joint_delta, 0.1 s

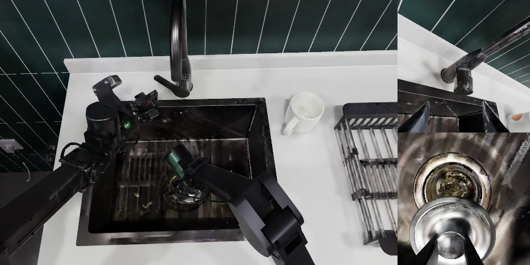R joints 36 139 91 -30 3 14, 387 -16 -146, 19 9 -98, 39 -92 -1, 26. L joints -24 105 74 13 1 -44, 521 81 147, 86 -39 -34, -7 -73 68, 55. Camera 67 -28 829, 46 -2 -89, -4 -100 0

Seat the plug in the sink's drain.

R503519513509509505483 L500500500500500500501
